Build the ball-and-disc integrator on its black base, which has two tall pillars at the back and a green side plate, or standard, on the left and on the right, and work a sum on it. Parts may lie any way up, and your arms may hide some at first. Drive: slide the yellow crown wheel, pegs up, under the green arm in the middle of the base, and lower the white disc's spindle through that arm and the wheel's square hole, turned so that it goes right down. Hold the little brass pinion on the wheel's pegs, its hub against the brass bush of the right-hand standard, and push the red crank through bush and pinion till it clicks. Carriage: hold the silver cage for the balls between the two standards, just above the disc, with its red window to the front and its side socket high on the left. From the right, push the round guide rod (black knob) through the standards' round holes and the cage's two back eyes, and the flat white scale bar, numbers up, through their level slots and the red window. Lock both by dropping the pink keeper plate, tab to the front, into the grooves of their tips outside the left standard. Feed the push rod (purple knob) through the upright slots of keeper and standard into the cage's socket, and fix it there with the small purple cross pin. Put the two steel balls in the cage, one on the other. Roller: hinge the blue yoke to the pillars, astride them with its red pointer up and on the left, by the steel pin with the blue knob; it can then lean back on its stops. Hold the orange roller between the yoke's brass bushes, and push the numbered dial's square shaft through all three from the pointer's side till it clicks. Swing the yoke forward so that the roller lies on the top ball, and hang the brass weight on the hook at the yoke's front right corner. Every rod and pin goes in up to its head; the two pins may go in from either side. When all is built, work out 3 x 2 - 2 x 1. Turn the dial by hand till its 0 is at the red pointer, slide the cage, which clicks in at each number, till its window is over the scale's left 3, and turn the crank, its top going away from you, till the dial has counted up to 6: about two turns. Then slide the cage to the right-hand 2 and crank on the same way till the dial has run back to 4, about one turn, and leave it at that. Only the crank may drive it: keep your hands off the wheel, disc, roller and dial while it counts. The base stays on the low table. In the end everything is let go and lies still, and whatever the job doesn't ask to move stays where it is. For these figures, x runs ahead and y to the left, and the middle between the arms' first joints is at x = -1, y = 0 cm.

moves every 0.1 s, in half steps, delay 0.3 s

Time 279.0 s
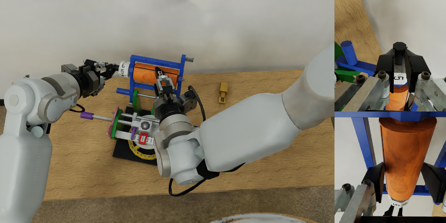C566 R495694367476536590492592461048e574600311 L466692374543561567512423563016e419681242

R530486421488512507500 L508500496
R542494422479524513500 L508500496
R543506442475532519485e512496499 L508500498
R544520460471536521485e504486498 L508500498
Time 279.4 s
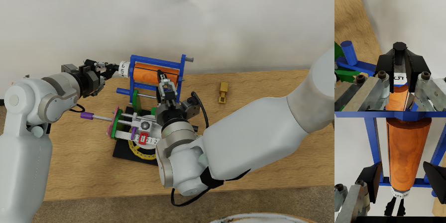C566 R498690360478536591490592461057e575600310 L466692374543561567512423563016e419681242

R545516480473538521489 L508500498
R547518486473540523500 L508500498
R548526492473540523500e520484495 L508500498
R546530498471540521500e518474493 L508500498
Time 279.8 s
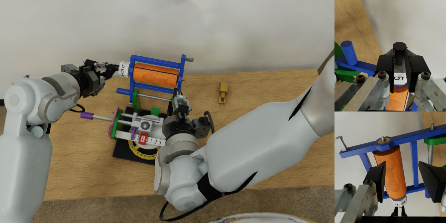C566 R509693349497553585464579450043e580599310 L466692374543561567512423563016e419681242

R550526510473540519500 L508500498
R549528514475542521500 L508500498
R549534516473544523500e537494490 L508500496e492496500
R549540516471542523500e535490490 L508500496e492496500
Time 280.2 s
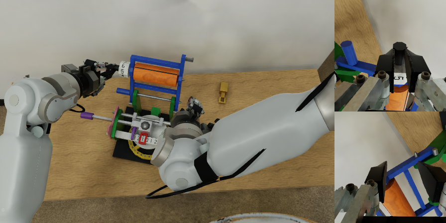C566 R518699347510570570438560449043e586598308 L466692374543561567512423563016e419681242

R553536531475542519500 L501494480510506494490
R554540533473544519500 L496486464520508491490
R548546534473542521500 L492490454524506491490
R550548541473544521500 L492494452524502493490
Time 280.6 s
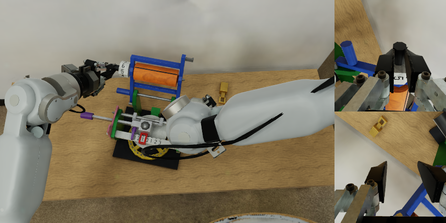C566 R526705349516584553419541459043e593598307 L466692374543559568512422561016e418681240

R552552543471544521500 L492500452524500495490
R552552551473544521500 L492504452526500495490
R553556557475544521500 L492510452524502495490
R551558561475542519500 L492516454524502495490
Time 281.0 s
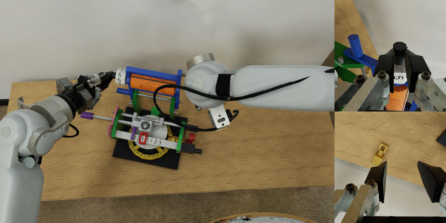C566 R536716356514596525404519482043e600604305 L464690365548542577508411544016e417684221

R547552558479536515500 L494522458524500495490
R537544556483530513500 L494528458522500493490
R524532539488520509500 L494534462522502493490e503488442
R519522527494514504500 L496538466524502493490e492484456
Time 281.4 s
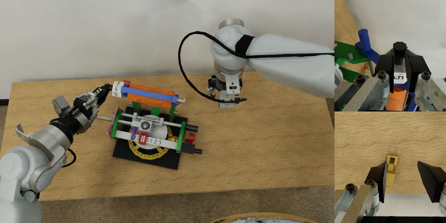C566 R545726367505600505400505507043e599612305 L463692356549525583505403525016e419684204

R507510512498506502500 L497544470522502495490
R502504502 L497548474522500495490
Re494490504 L499550480522500493490e496498498
Re494488504 L499552484520502493490e487496513
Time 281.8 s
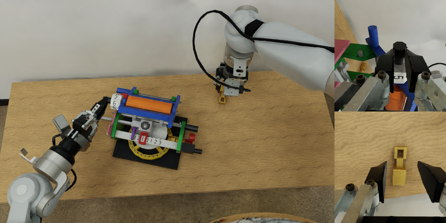C566 R548730372501600499401501516043e596617306 L461697350550508586501400509016e421683195

R504502500 L501546488514502499490
L502532496510502498490
L504518500510502496490
L504516500508502498490e487498519
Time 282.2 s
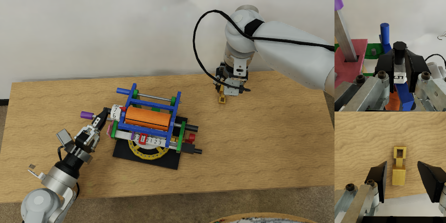C566 R548731372500600499401501516043e595616307 L460707346550491586497400491016e422683195

L504508500e483494511
L504502498
hold
hold
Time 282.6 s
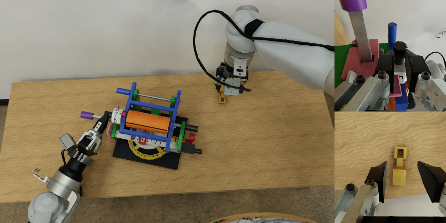C566 R548731372501600499401501516043e595616307 L460709346550485585495401486016e422684197

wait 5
R501518512500502502489 L504500500500500500514
R505536522500504502489 L504500498500500500514
R509542518498504500492 L491502480500500500511
R507534512 L472506469e473478479
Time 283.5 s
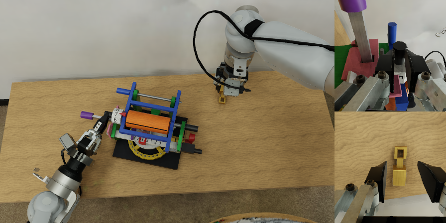C566 R548731373500600499401500516041e594616307 L460709346550485585496401485016e421684197

R506526510 L468512464e469474478
R506520504 L477510473
R506520500 L483506477
R504522500500502500500 L483504483
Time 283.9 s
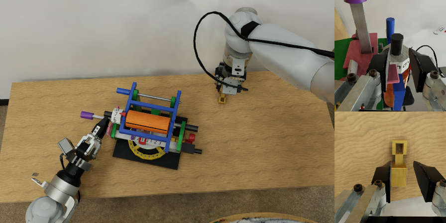C566 R548738377499600498402500518032e589622308 L459709341551485585495401485028e418681195

R502522498 L481502487
R502514498 L482500493e482488497
R502512498 L486500497e482488503
R502516498 L494502500
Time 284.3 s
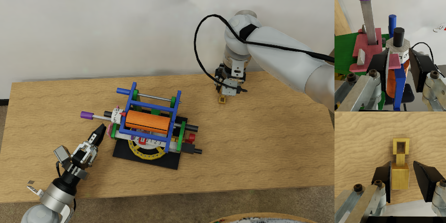C566 R549742377499600498402499519032e587624308 L457710336551485585495401485028e416679192

R502520496 L496502502
R502518496 L494500502
R502512496500500500468 L492500504
R502506496500500500468 L494500502
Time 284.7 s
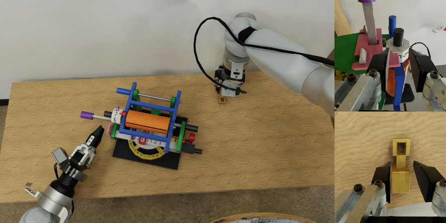C566 R549744377499600499402499519032e586625308 L456711336551485585495401486028e414677192

R502504496500500498479 L496500502
R502504496498500498489 L496500502
R502504496498498500489
R504504496500498500489
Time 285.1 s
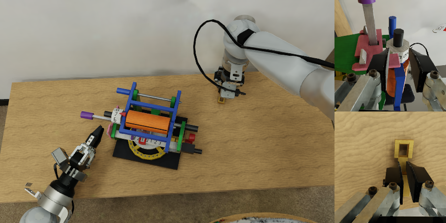C566 R549745377499600499402499520012e586626308 L456711336551485585495401485028e414677192

R502504496
R502502496
R502502496
R502502496
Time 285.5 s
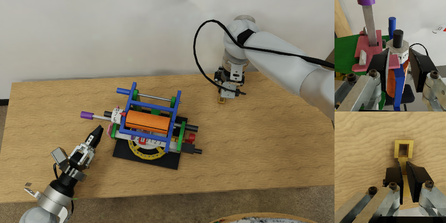C566 R549745377499600499402499519012e586626308 L456710336551485585495401485028e414677192

R502502496
R502502498
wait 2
R500480496 L498480510486496503500
R500458496 L493458518474490509500
R493440488498502504490 L501434516471490511500
R483432479498504510490 L507440512470492509500
R474434453493504514490 L510452506468496506500
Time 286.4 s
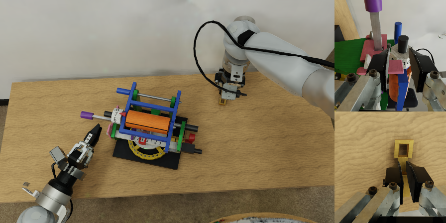C566 R550744375500600498402500519012e588625307 L454711338548494588498400494028e412675190

R469436432489506517490 L508460502466496506500
R460436414485508523490 L510472498462500506500
R457438406483510527490 L514480495462504504500
R449438401482514533490 L512486495466504506500
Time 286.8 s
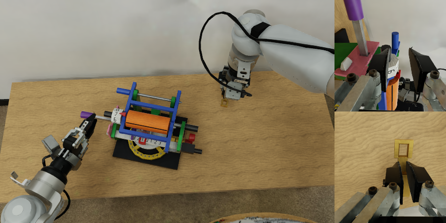C566 R548732365492599491403494523012e600617304 L452702341540524588505403524028e405668188

R443438401482516537490e585506448 L514496491468506506500
R438438407480518541490e581520444 L515500489476508505500
R432438413480522545490 L510506491482508503500e495504526
R436440425480524545490 L508508492488504501500e505512514
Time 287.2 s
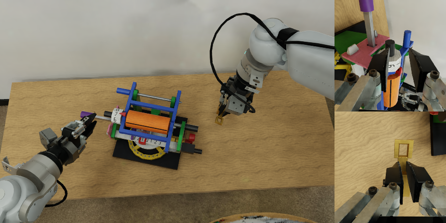C566 R540721344469593480409478536012e615614296 L454702339540550577508414551028e399664194

R439440433480524545490 L508504498494502500500
R445440445482526545490 L504502498
R448440451482528545490e551538434 L504502498
R454442458482528543490e543542436 L504502498
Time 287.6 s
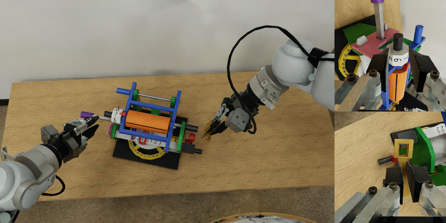C566 R528710328438574474428459556012e629618284 L455703338542557570512420558028e397663199

R456444464480528543490 L504502498e514514495
R463448470480530543490 L502502498e516516495
R471454473478530541490
R479466475476528539490
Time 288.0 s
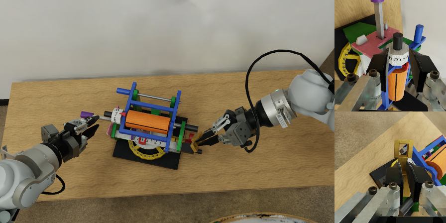C566 R519699319414548481456450575012e638625272 L455703338542558570512420559028e397664199

R481476479474528537490e514540453
R489494483472528531490e510546456
R494502490473528529490
R498522498471526527490 Le514514495
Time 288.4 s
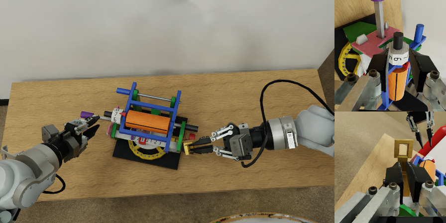C566 R515693314402520496487457590012e642630264 L455703338542558570512420559028e398666199

R500544500467524526490 Le514514495
R501582514465522520490e472598465
R505602530467520516490
R498578540480516509490
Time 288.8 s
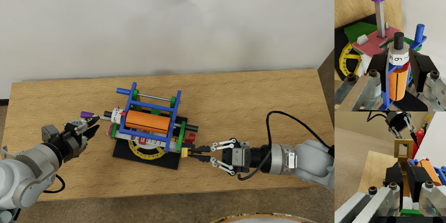C566 R514698312401501512512479597012e641641257 L455703338542558570512420559028e399667199

R490550534492510504490
R487516525e477542483
R487504517e483538475
R497496516 Le510510496
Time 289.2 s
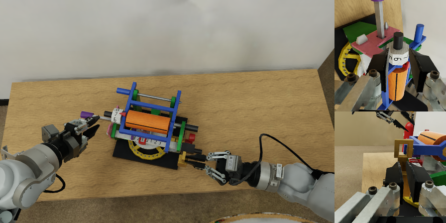C566 R513714315402497521521496598012e636656253 L455703338542558570512420559028e400667199

R501492514 Le510510496
R501492512
R499492512
R499492512
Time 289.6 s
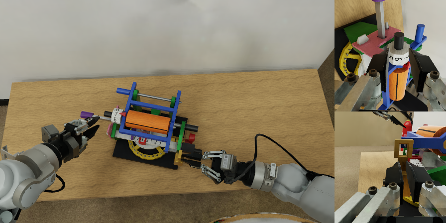C566 R511716316402497522522497598012e633661250 L455703338542558570512420559028e401668198

R500494508
R500496506
R500498504
hold
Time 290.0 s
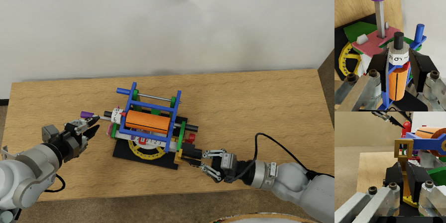C566 R511716317403496522522497597012e633661250 L455703338542558570512420559028e401668198

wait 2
R500498502502500506490
R502496504502502510490
R502502504502502510490
R504504502502502510490e474548453
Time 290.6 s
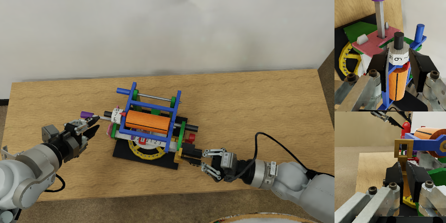C566 R511714318403494522523496597012e632663249 L455703338542558570512420559028e401669198

R504504504500504506490
R506508502
R502504498
R502504498
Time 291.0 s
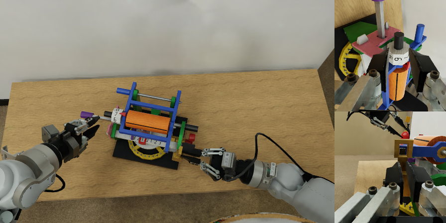C566 R511714318403487523523496597012e629668246 L455703338542558570512420559028e401669198

hold
R496504498
R490506498
R490506500
R488504499e479528473
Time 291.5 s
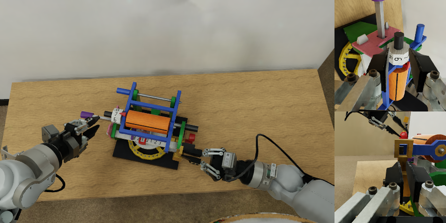C566 R511714318404487524524497597012e628669244 L455703338542558570512420559028e401669198

R486504499e478532467
R492498504
R492498504
R488500501e481520481
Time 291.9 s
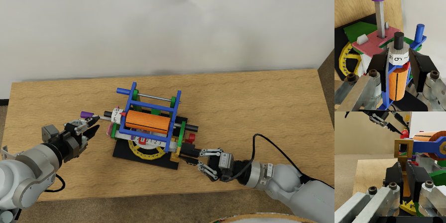C566 R509716318404488524524497597012e625672242 L455703338542558570512420559028e401669198

R488500501e479524475
R492500504
R492504504
R492508500
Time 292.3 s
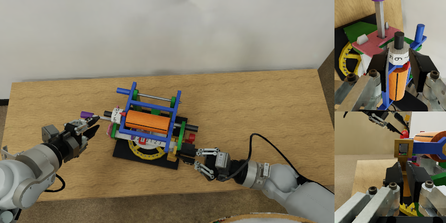C566 R507715319404488523524497597012e623675239 L455703338542558570512420559028e401669198

R496510500e477522481
R498508500e479520479
hold
hold
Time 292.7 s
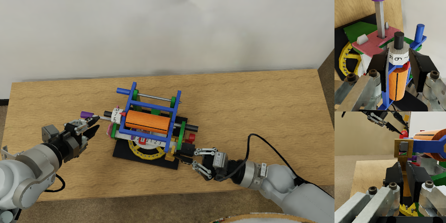C566 R506716319404488524524497597012e620678237 L455703338542558570512420559028e401669198

hold
hold
R500500498500500498520
R500500498500500498520
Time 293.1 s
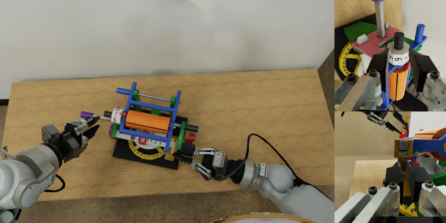C566 R506717320404487524525497597012e618680235 L455703338542558570512420559028e401669198

R530496491500500500516
R563494485500500500505e516492463
R584498494497498488500e534478460
R590496508495500480500
R587522526495498470500
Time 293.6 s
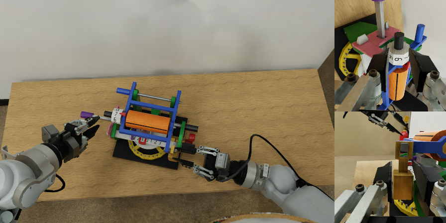C566 R511716318403488523524496597030e622677233 L455703338542558570512420559028e401669198

R577556530490496463500
R565576529490498467500e509488518
R557584525493498472500e495502516
R539574520493500480500
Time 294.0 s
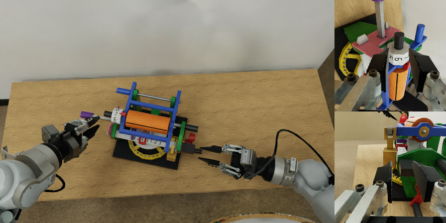C566 R527720320403505522522498597030e628672230 L455703338542558570512420559028e401669198

R529558519495502486500
R516542507496500492500
R508530500498500494500
R504514502
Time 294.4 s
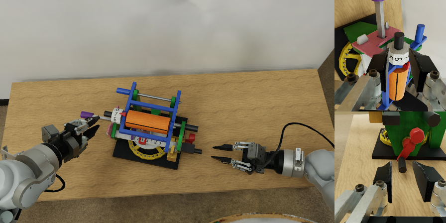C566 R538736326405524521521499598030e628671234 L455703338542558570512420559028e401669198

hold
hold
hold
hold
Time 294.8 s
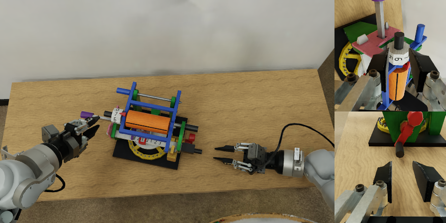C566 R539740326406527521521499598030e628672235 L455703338542558570512420559028e402669199

L509512514
L517520525502500500500
L519520525
L513518519
L509514516
L509512514
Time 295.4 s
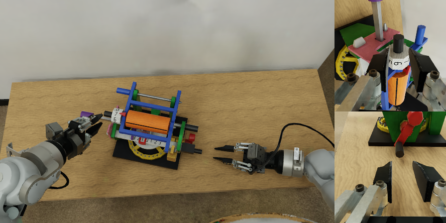C566 R539740326406527521521499598030e628672235 L458706341542557570512419558028e403671201

L506506508
L506506508
L506508510
L508508510
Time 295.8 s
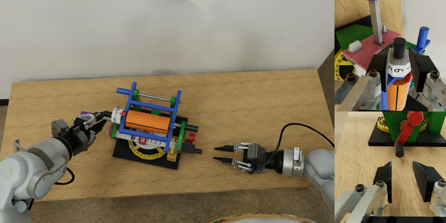C566 R539740326406527521521499598030e628672235 L459708344542557570512419558028e404673204

L508508510
L506506508
L502504504502500498472
L500502500502500500472
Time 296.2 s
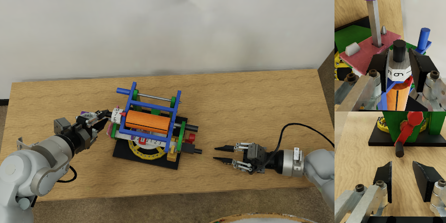C566 R539740326406527521521499598030e628672235 L460710346542557570512419558028e405674206

L502502498500500500483
L502500500500500500486
L502500500500500500486
L500500500500500500486
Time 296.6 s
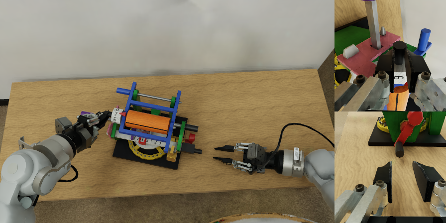C566 R539740326406527521521499598030e628672235 L460710346542556571512419557016e406675205

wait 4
L500500500518500495490
L500498500536500492490
L500502496541498488490
L500502496541500490490
L500502498539500490490
L498504498537500488490
